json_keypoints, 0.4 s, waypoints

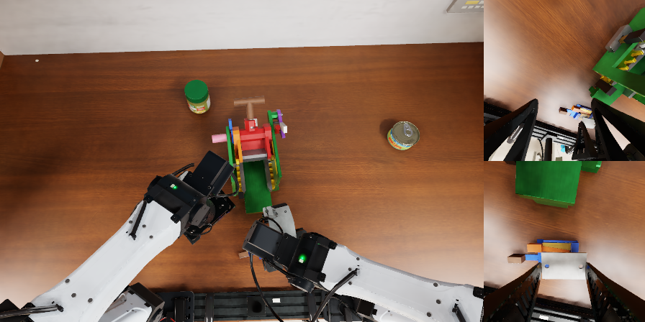R 135 -53 48, 24 7 -97, 23 -97 -2, 61. L 199 107 104, 9 -9 -99, 63 -77 13, 73. Camera 67 31 785, 36 0 -93, -2 -100 -1
{"right": {"points": [106.5, -62.4, 163.9, 126.3, -14.0, 48.5, 144.7, -93.0, 47.1]}, "left": {"points": [187.7, 117.4, 222.6, 227.8, 71.2, 109.4, 169.7, 142.3, 97.6]}}

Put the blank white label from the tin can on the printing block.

{"right": {"points": [105.5, -62.5, 154.6, 128.3, -15.3, 40.1, 145.6, -89.7, 38.4]}, "left": {"points": [188.2, 118.4, 222.6, 227.6, 70.8, 109.7, 170.0, 142.7, 97.6]}}
